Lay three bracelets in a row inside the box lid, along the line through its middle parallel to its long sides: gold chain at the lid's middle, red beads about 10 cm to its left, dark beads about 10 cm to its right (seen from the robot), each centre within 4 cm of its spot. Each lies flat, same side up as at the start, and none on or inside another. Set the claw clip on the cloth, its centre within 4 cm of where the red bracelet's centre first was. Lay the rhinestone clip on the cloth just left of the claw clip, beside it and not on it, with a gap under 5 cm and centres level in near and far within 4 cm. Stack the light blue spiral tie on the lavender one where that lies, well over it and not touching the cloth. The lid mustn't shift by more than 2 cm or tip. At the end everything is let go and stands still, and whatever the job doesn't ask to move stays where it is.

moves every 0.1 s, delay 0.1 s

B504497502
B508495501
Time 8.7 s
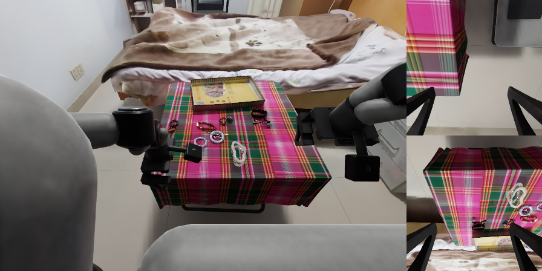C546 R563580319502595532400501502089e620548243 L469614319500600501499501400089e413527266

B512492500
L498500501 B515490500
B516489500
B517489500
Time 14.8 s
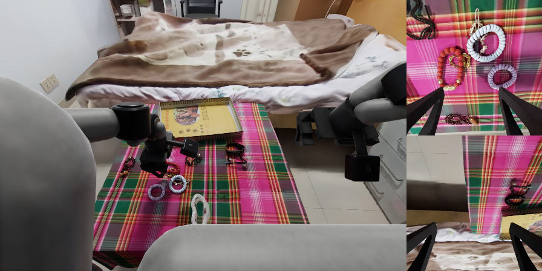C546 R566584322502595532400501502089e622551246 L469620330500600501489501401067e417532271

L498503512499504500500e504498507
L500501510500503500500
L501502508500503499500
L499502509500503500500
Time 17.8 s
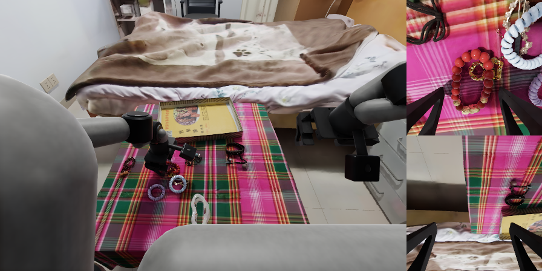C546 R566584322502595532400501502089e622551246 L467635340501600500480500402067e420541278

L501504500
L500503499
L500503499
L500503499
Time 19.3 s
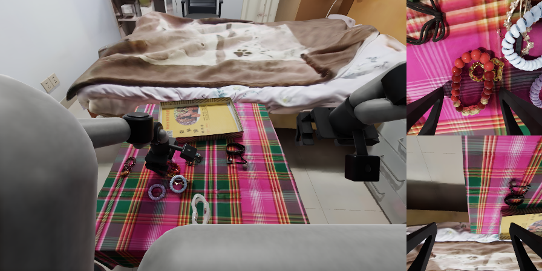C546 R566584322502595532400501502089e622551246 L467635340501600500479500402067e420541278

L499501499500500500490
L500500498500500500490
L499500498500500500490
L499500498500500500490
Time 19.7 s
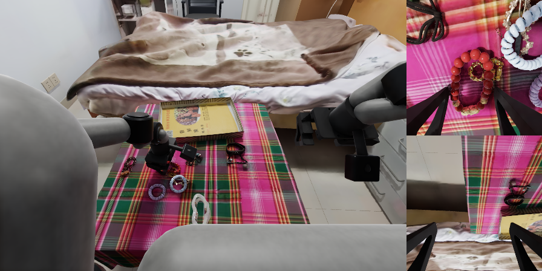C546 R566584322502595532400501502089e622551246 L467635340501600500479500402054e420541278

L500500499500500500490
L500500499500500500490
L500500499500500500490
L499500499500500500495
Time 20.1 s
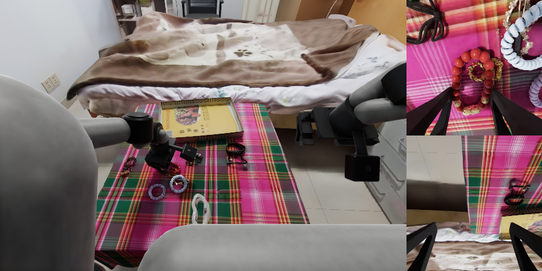C546 R566584322502595532400501502089e622551246 L467635340501600500479500402046e420541278

L500500499500500500495
L500496499500500500495
L499491499500500500505
L499481499
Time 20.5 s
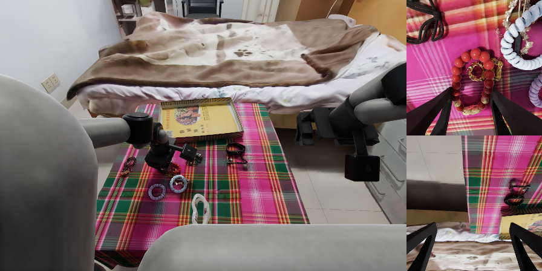C546 R566584322502595532400501502089e622551246 L467635340501600500479500402046e420540278

L500472501
L500469502
L499472502
L499482502
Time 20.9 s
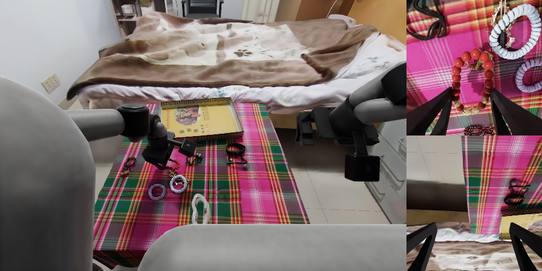C546 R566584322502595532400501502089e622551246 L467627339501600500478500402046e419536276

L500491502
L500496501
L500497501
L500497501
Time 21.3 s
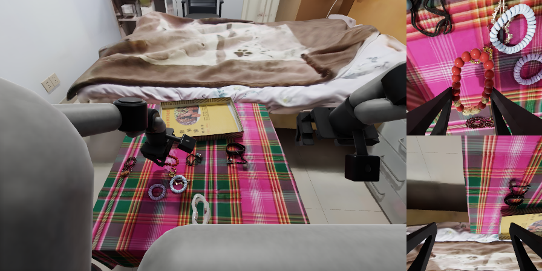C546 R566584322502595532400501502089e622551246 L467624339501600500478501402046e419534275

L500497501
hold
hold
hold
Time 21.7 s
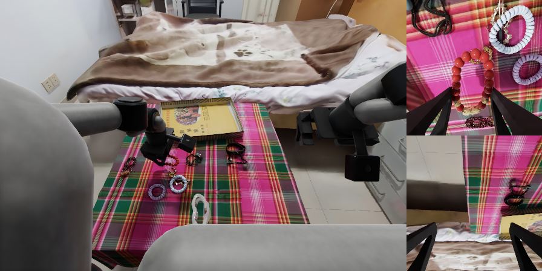C546 R566584322502595532400501502089e622551246 L467623339501600500479500402046e419533275

hold
L500490504501499500500
L500480508502498500500
L500480523503497500500
L500488534503497500500
L501495535503497500500
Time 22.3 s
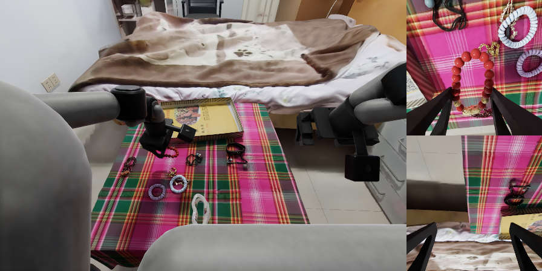C546 R566584322502595532400501502089e622551246 L467617345501600503482503402046e419532276

L504499534503498500500
L505501536502498500500
L503502537502497500500
L505503536502498499500
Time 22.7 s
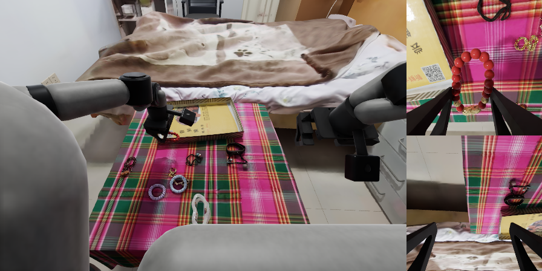C546 R566584322502595532400501502089e622551246 L466615359500600506488506401046e423536283

L506503536503499499500
L505502535503498500500
L505503535502498500500
L506503537502498500500
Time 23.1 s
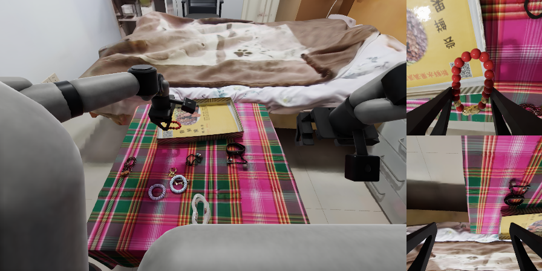C546 R566584322502595532400501502089e622551246 L466615374500599510493510401046e429541290

L506503535503498499500
L508509533503499499500
L506515534502498500500
L506518531502498500500
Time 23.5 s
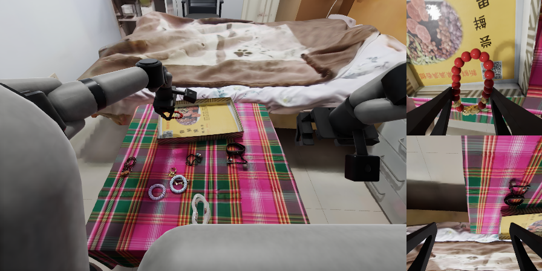C546 R566584322502595532400501502089e622551246 L466617388500599514498514401046e437546298

L509521519
L509522509502500499500
L505522504
L502518504
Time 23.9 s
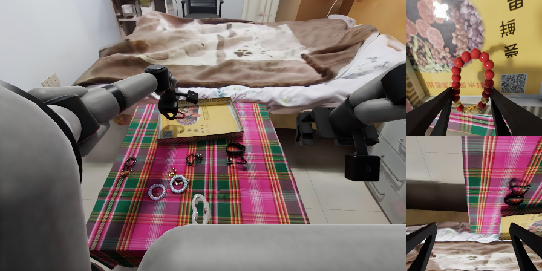C546 R566584322502595532400501502089e622551246 L468624395500599516501516401046e445551302

L502513504501500500500
L504509503
L504508502
L502508502
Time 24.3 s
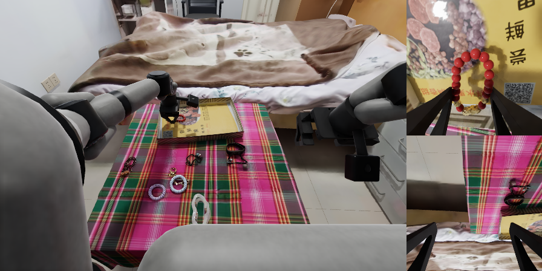C546 R566584322502595532400501502089e622551246 L468629396500599516502516401046e447554303

L502508502
L502508501
L503507501
L502507501
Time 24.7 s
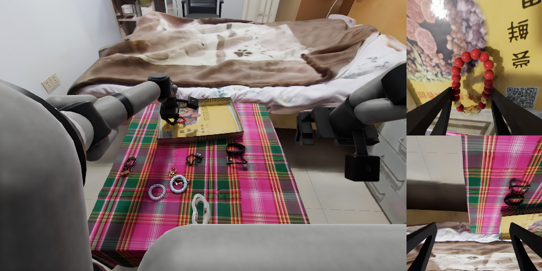C546 R566584322502595532400501502089e622551246 L467631396500599516502516401046e448555303

L502505502
L502504501501501500516
L503502501501501500516
L502502501501501500511
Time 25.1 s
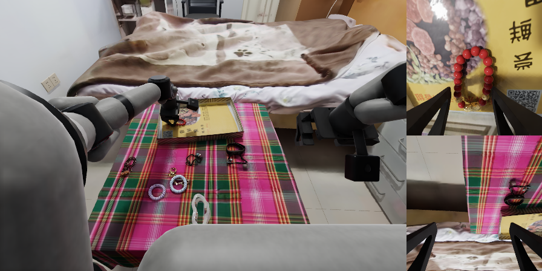C546 R566584322502595532400501502089e622551246 L467632396500599517502517401055e448555303

L502502501
L502502500
L502502500
hold
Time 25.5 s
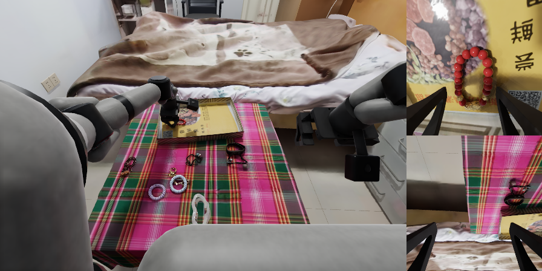C546 R566584322502595532400501502089e622551246 L467632396500598517502517402060e448555303

hold
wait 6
L500491500
L500483500
L498474498499505501508
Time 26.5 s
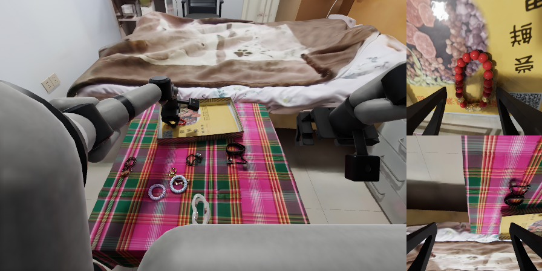C546 R566584322502595532400501502089e622551246 L470631396501598518500518402060e447554303

L492468497499510502508
L487471490499515502505
L484477484498518502500
L479486478497518503500
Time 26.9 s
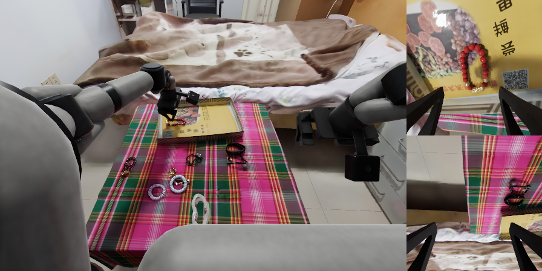C546 R566584322502595532400501502089e622551246 L468620394502598517482517403068e442549301

L476492476497517503500
L477496473497518503500
L477498474498518503500
L478498475498518502500
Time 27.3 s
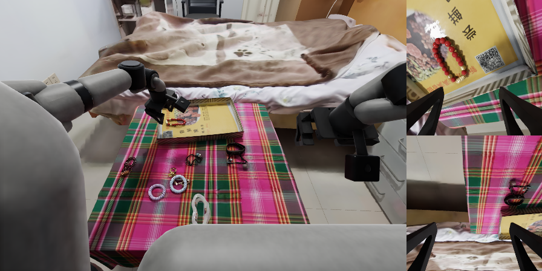C546 R566584322502595532400501502089e622551246 L462618385503599513456513411068e433544295

L478498475498518502500
L479498475498519502500
L479499475499519503500
L479499476499518503500
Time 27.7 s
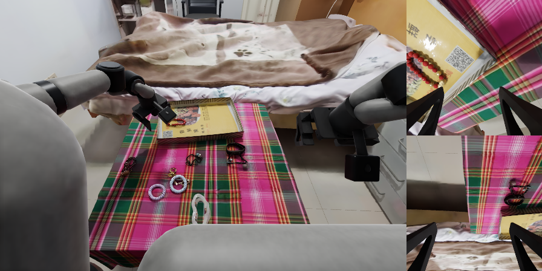C546 R566584322502595532400501502089e622551246 L455618375505599509432510427068e427541289

L479499475498518502500
L479498476498518502500
L478498476499518503500
L478498476499518503500
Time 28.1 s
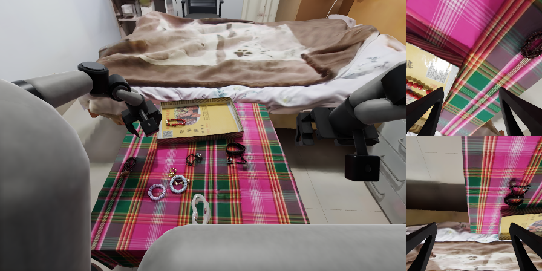C546 R566584322502595532400501502089e622551246 L449618365504600506414507449068e423538285

L480498476499519502500
L481499476498519502500
L482499477498518502500
L488500485499510501500
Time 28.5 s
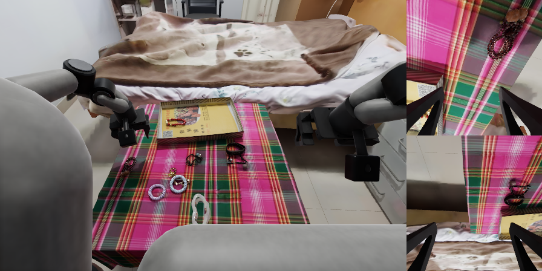C546 R566584322502595532400501502089e622551246 L442618355503600503403503475068e421536281

L489500488500508501500
L489500487500511501500
L488501485499511502500
L490502489499506501500
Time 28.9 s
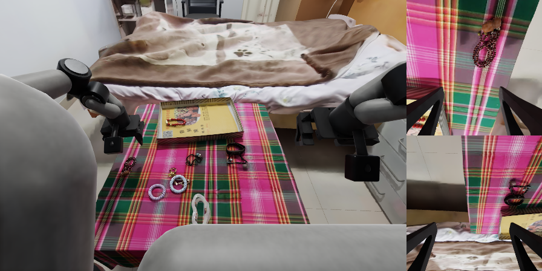C546 R566584322502595532400501502089e622551246 L438618350502600502400502491068e419536279

L493502492500505501500
L493501494500505501500
L494501493499505501500
L494501494500504501500
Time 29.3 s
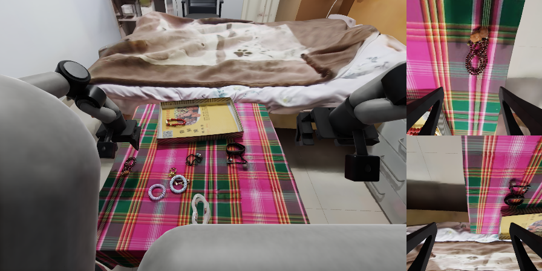C546 R566584322502595532400501502089e622551246 L436619347501600501400501499068e418537278

L495501495500504500500
L495501495500503500500
L494502495500503501500
L495501495500503501500
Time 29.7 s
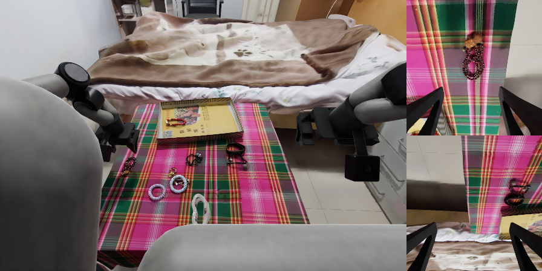C546 R566584322502595532400501502089e622551246 L435620345501600500400501505068e417538277

L496500497e501495499
L497499499e501494500
L497498501
L496496505
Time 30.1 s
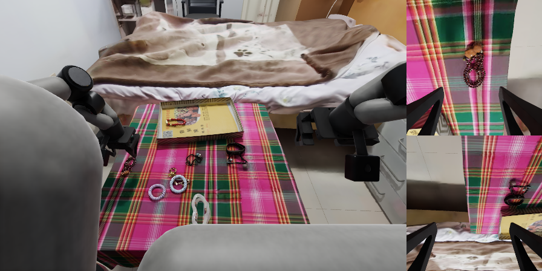C546 R566584322502595532400501502089e622551246 L435621342501600498400501509068e417538276

L496497503
L497499502
L497500500
hold
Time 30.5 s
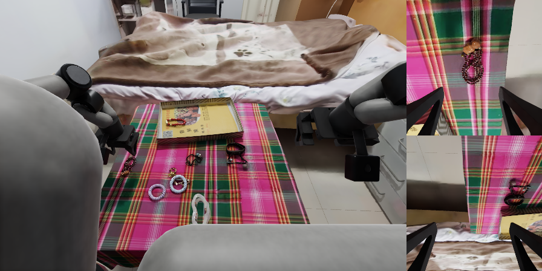C546 R566584322502595532400501502089e622551246 L435621343501600500400501508068e417537276

hold
hold
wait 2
L500512502500499500500
L500522504500498500500
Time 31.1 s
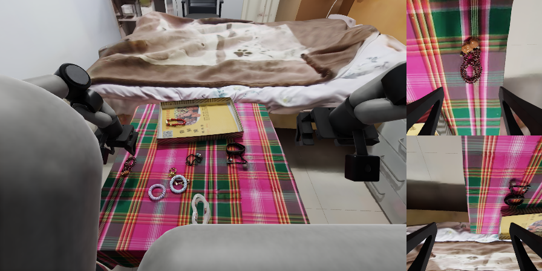C546 R566584322502595532400501502089e622551246 L434621344500600500400500507068e417538276

L502521502
L507520500499499498500
L505517501
L502515502
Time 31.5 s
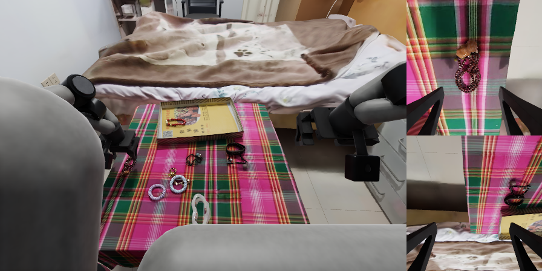C546 R566584322502595532400501502089e622551246 L433628344500600500400500504068e417542277

L504515499
L504511501499499499500
L505508501e504501505
L504507501e503500504
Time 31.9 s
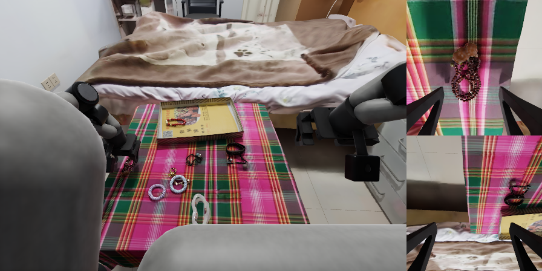C546 R566584322502595532400501502089e622551246 L433632344500600500400500503068e418544278

L504505501
L504504502
L503505501
L504505502
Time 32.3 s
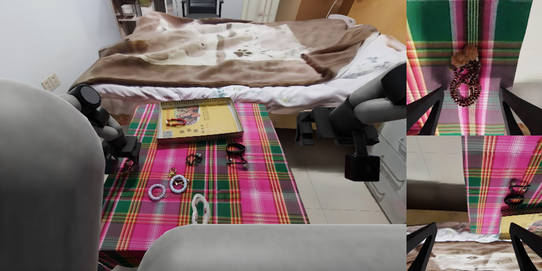C546 R566584322502595532400501502089e622551246 L433634344500600499400500503068e418544279

L504505501
L504505501
L503505501
L504504501
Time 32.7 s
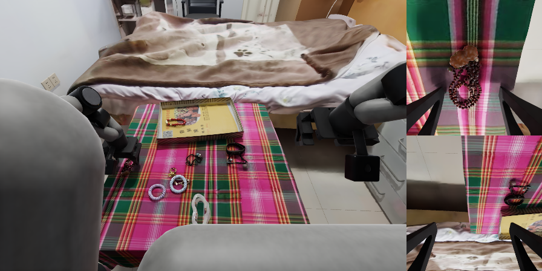C546 R566584322502595532400501502089e622551246 L433635344500600499400500503068e418545279

L504503500
L504503500
L504503500
L504503500
L504503500
L504503500
L504503500
L503503500
L503503500
L503503500
L503503500
L503503500
L503503500
L503502500500501500495
L503500500500501500495
L503500500500501500490
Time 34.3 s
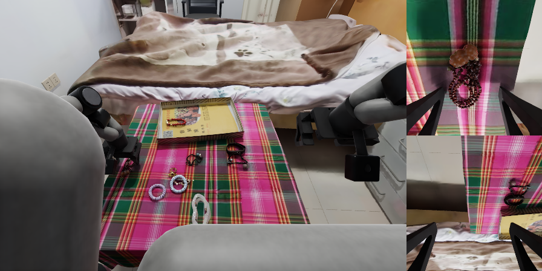C546 R566584322502595532400501502089e622551246 L433635345500600500400500503063e419545279

L502499499500500499490
L502499499500500499490
L500500499500500500490
L500500499500500500490
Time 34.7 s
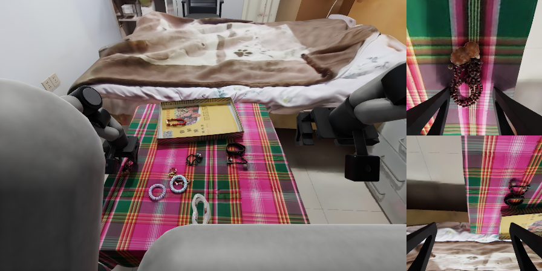C546 R566584322502595532400501502089e622551246 L433635345500600500400500503050e419545279

L500500498499500500490
L500500498499501500490
L500500498500501500490
L500500499500500500495
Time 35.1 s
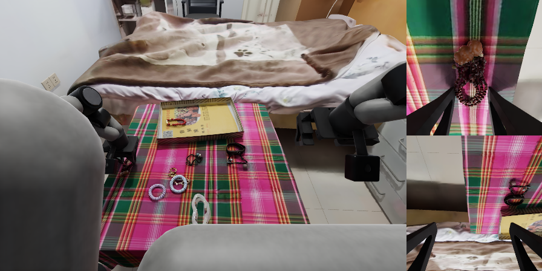C546 R566584322502595532400501502089e622551246 L434635345501600501400501503040e419545279

L501500499500500500495
L499495499500500501495
L499491499499500500505
L499481500
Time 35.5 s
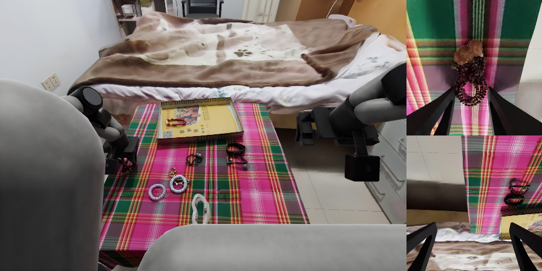C546 R566584322502595532400501502089e622551246 L434635345501600500400501503040e418545279

L498472502
L495470503
L497472503
L499483501
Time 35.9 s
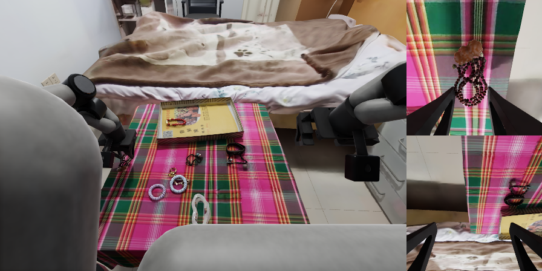C546 R566584322502595532400501502089e622551246 L434626345502600499400502502040e418540278

L499493501
L498498500
L498499500
L499499499
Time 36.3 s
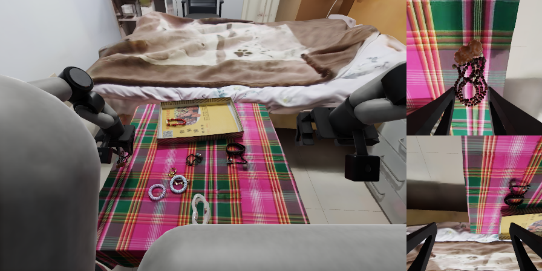C546 R566584322502595532400501502089e622551246 L434623345501600500400501503040e418538278

hold
L498499500
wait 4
L504489503501496499500
L509478506502491498500
L518479516504488497500
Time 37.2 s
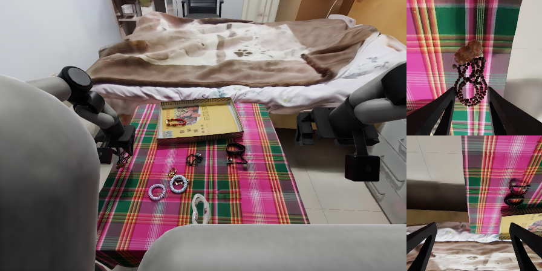C546 R566584322502595532400501502089e622551246 L436621344502600499400502500040e418537278

L523486524505488498500
L528494524503488498500
L523498516501493498500
L522499517502492497500
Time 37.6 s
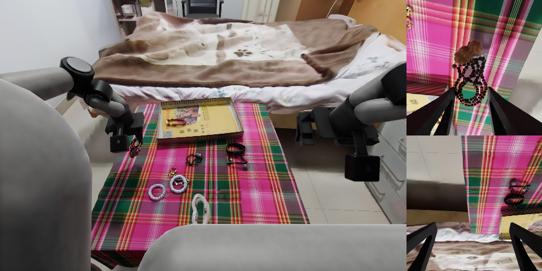C546 R566584322502595532400501502089e622551246 L445616351506600503401506485040e420533279

L524499522503489497500
L531500523503488497500
L524500516502493498500
L523500515502493498500
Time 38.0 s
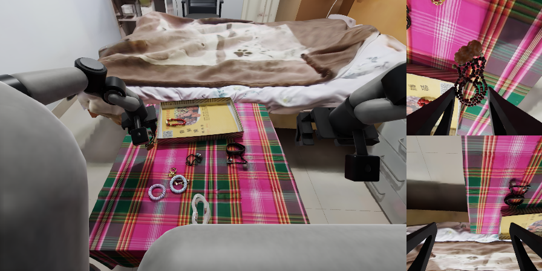C546 R566584322502595532400501502089e622551246 L454616358508599507405510472040e422534283

L527500519502489497500
L535500522502488496500
L526500515502494497500
L525500515502494497500
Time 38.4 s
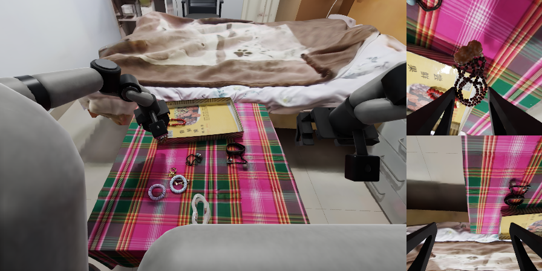C546 R566584322502595532400501502089e622551246 L463616365510599511410514459040e425536286

L529500519502490497500
L536500522502488496500
L526500514502493497500
L525501514502493497500
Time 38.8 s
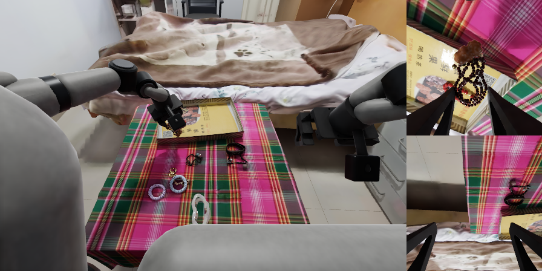C546 R566584322502595532400501502089e622551246 L473615372512598515416518448040e429539290

L528501519502489497500
L536501522502488496500
L527500514501493497500
L522500515501492497500
